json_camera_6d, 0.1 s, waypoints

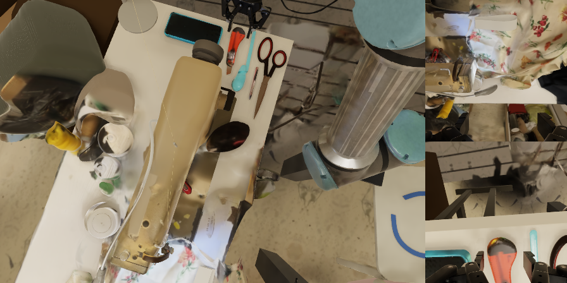R 81 -332 886, -14 51 85, 93 36 -6, 56. L -97 341 348, -46 -1 89, -30 94 -15, 88. Camera 841, 0 -18 -98
{"right": {"position": [0.081, -0.332, 0.886], "rotation": [0.337, -0.782, 0.524, 0.931, 0.359, -0.064], "gripper": 0.056}, "left": {"position": [-0.097, 0.341, 0.348], "rotation": [0.835, 0.335, 0.437, -0.301, 0.942, -0.148], "gripper": 0.088}}

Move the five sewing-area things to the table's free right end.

{"right": {"position": [0.083, -0.345, 0.858], "rotation": [0.338, -0.783, 0.522, 0.931, 0.358, -0.065], "gripper": 0.055}, "left": {"position": [-0.097, 0.341, 0.348], "rotation": [0.835, 0.335, 0.437, -0.301, 0.942, -0.148], "gripper": 0.088}}
